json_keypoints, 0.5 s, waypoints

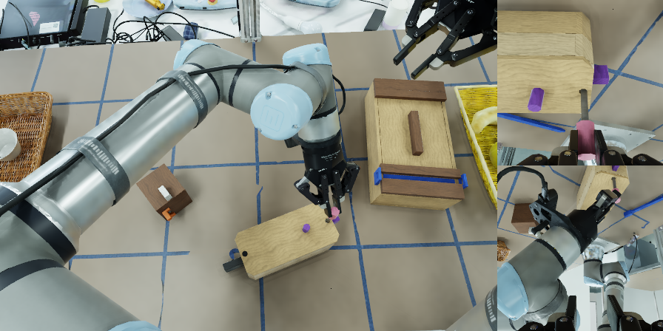R 504 -237 435, -48 69 -53, -82 -58 -1, 32. L 361 -153 175, -61 -21 -76, 33 -94 -1, 18. Camera 174 -3 817, 41 3 -91, -3 -100 -4
{"right": {"points": [561.8, -319.8, 499.5, 525.0, -221.7, 435.5, 482.4, -251.7, 435.1]}, "left": {"points": [434.5, -128.2, 266.4, 367.6, -171.0, 174.4, 355.0, -135.2, 174.8]}}

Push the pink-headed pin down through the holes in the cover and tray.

{"right": {"points": [562.0, -319.6, 499.5, 525.0, -221.5, 435.6, 482.7, -251.4, 435.2]}, "left": {"points": [434.8, -127.3, 243.9, 364.9, -161.7, 152.1, 358.2, -142.8, 152.3]}}
